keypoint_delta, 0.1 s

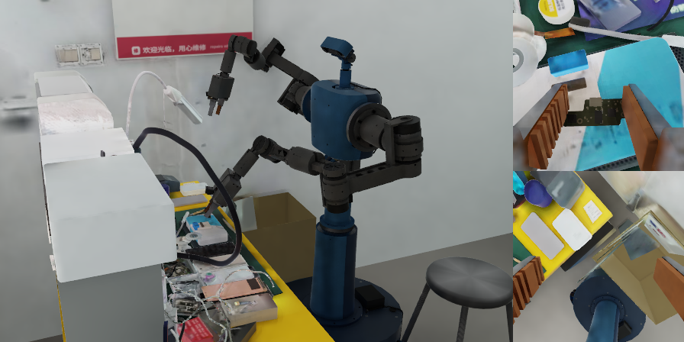R -173 529 2153, -28 96 -8, 34 17 92, 68. L -164 748 1649, -61 78 -9, -12 3 99, 32. Camera 833, 0 34 94, 100 0 0

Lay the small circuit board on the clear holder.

R500500500500500500500500500 L494499501498500471512500483
